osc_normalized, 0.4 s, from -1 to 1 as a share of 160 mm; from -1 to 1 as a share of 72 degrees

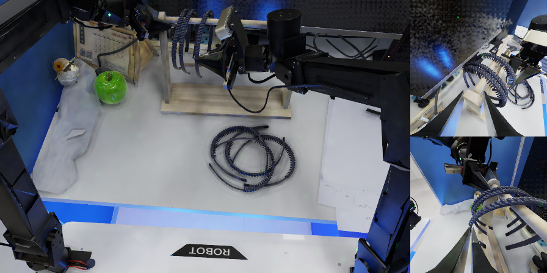R 392 37 184, 13 97 -21, 98 -16 -11, 2. L 460 125 223, 38 -78 -50, -86 -50 12, 33. Camera -114 -7 704, 52 4 -85, 6 -100 -1

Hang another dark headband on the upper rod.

[0.017, 0.100, -0.058, -0.011, -0.046, -0.006, 1.00, 0.000, 0.000, 0.000, 0.000, 0.000, 0.000, 0.44]
